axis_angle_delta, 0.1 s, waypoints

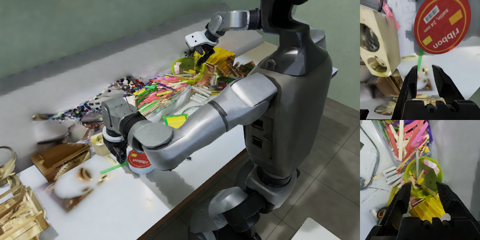R 383 -111 144, 46 22 -86, 88 -19 43, 49. L 248 314 51, 9 7 -99, -99 9 -8, 28. Camera -208 511 608, 55 -51 -67, -68 -73 0

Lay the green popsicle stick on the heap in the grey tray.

right position: 0.0 -0.1 0.0; rotation: 0.59 -0.64 -0.49 0.2; gripper: 5.0
left position: 0.7 0.5 0.0; rotation: 0.50 0.24 -0.83 2.9
